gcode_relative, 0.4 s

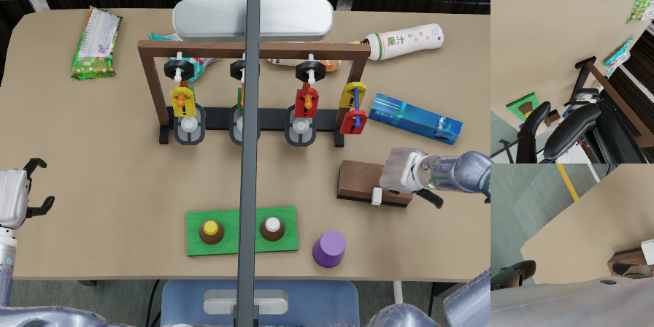R 310 -324 180, -30 -46 -84, 46 70 -55, 83, tips -15 73 148, -24 142 153, -27 73 96, -43 81 86, -57 79 69. L 330 389 176, 50 -63 -59, 83 16 54, 56, tips 24 79 133, 44 124 147, 37 72 86, 53 78 76, 67 77 62. Camera -72 0 1278, 38 0 -93, 1 -100 0

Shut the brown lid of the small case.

T1 G91 G1 X-4.9 Y-7.4 Z16.0 A0.0 B-0.1 C-0.1 S88.3
T2 G91 G1 X0.0 Y0.0 Z0.0 A0.0 B0.0 C0.0 S57.3
